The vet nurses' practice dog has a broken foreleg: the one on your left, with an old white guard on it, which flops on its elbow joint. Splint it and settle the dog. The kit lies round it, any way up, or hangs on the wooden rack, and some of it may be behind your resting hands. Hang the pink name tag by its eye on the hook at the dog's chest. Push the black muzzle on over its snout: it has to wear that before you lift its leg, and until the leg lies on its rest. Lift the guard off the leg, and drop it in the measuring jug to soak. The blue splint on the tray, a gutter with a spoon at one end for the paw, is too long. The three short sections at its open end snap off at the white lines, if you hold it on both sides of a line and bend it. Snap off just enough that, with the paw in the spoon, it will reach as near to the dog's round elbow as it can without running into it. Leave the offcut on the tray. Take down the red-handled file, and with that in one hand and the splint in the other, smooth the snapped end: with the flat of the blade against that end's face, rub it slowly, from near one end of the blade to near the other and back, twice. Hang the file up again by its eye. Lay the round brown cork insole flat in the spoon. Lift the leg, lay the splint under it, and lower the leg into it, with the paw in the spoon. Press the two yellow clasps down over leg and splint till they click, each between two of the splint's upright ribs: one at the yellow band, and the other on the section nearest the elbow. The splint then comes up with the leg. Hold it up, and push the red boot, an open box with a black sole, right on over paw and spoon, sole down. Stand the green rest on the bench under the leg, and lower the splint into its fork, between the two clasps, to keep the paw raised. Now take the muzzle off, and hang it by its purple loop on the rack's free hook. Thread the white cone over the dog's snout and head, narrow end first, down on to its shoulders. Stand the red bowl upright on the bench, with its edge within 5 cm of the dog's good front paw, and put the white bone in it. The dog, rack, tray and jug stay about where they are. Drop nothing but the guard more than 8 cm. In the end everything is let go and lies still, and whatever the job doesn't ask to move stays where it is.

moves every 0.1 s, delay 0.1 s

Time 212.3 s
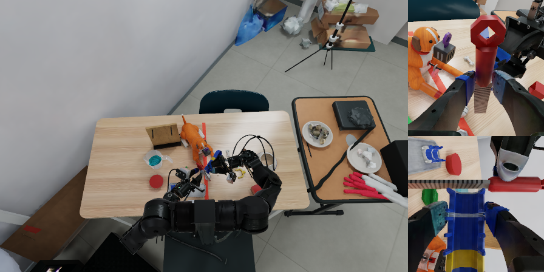C563 R496779346405525481472405514038e560737312 L491770344563522574577471443017e426745264

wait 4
L501501501
L501502503501501500490
L501502504
L501501506503500499490
L502500506504499498490
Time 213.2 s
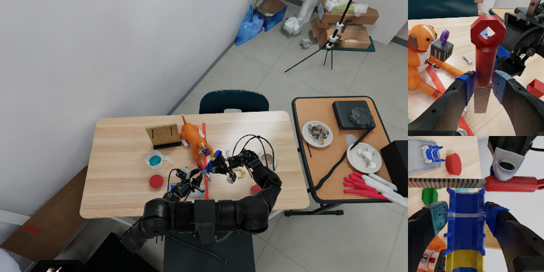C563 R496779346405525481472405514038e560737312 L492771343564522573576470442017e426745265

L502500504504499498490
L501499503503499498490
L501499503502499498490
L501499503
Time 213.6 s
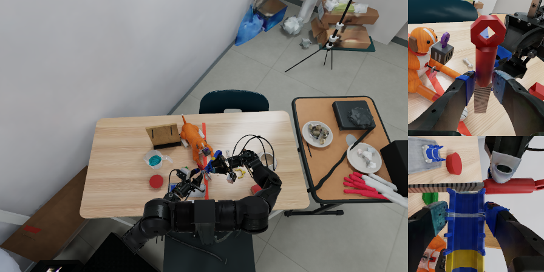C563 R497779346405526482472405515038e560737312 L492772344564518574576470442017e427746265

L501498503
L501498503
L500498502
L500499502
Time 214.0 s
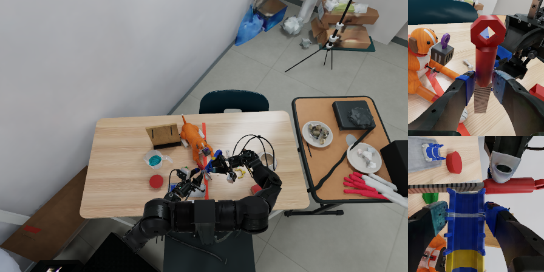C563 R497779346405526482472405514038e560737312 L492772345564517575576470442017e427746265

hold
hold
hold
hold
